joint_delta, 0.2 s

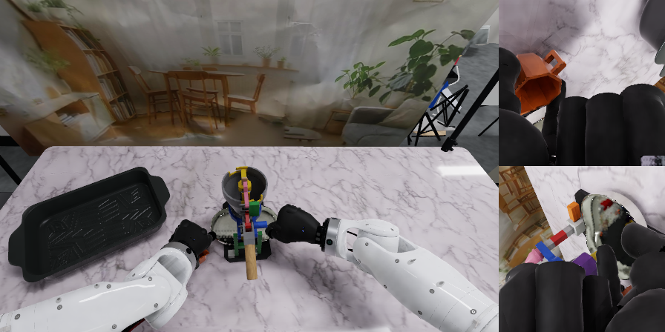R joints 108 49 -135 -82 -113 -15 -35, 460 -97 69, 33 19 -92, -40 -86 -33, 19, tips -14 -134 184, 0 -163 191, -24 -135 99, -2 -129 88, 10 -129 84. L joints 63 -46 -16 -103 79 30 -34, 410 130 26, 0 0 -100, 100 -7 1, 38, tips -21 130 201, -6 174 192, -23 135 90, -9 132 79, 7 126 76. Camera 96 -11 705, 68 0 -73, 0 -100 1

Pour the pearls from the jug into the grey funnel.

R500500500500500500500503t500500500i500500500r500500500 L500500499501496496498506t498498500i499502501
